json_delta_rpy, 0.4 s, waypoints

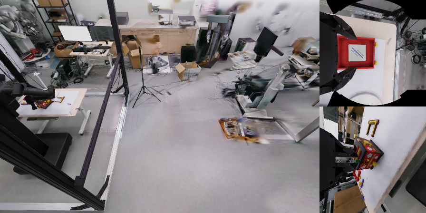R 280 -4 154, 62 32 -72, -46 89 -1, 20. L 535 297 37, 28 0 -96, 5 -100 1, 106. Camera -1253 -1711 1713, 67 -1 -74, -2 -100 0

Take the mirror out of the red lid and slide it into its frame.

{"right": {"position": {"x": 0.1, "y": 0.1, "z": -0.2}}, "left": {"position": {"x": -6.6, "y": 1.4, "z": 20.5}, "rotation": {"roll": -0.1, "pitch": 0.0, "yaw": -0.1}, "grip": 0.97}}
